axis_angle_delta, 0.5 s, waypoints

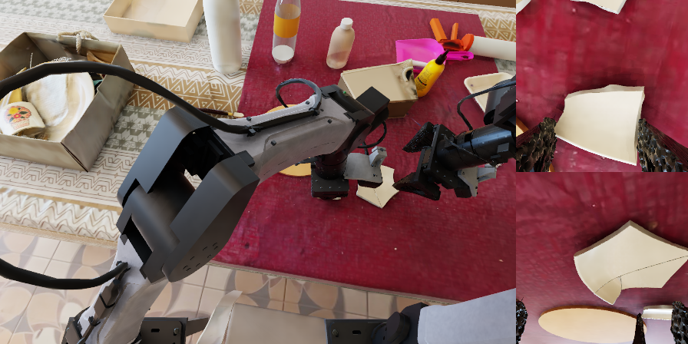R 315 -301 70, 22 34 -91, -91 42 -6, 93. L 294 -150 19, -1 -19 -98, -100 5 0, 53. Camera 54 3 551, 46 -1 -89, 1 -100 1

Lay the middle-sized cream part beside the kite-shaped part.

right gripper: 9.4
left position: -0.3 -0.4 0.6; rotation: -0.76 0.25 -0.60 2.5; gripper: 4.5
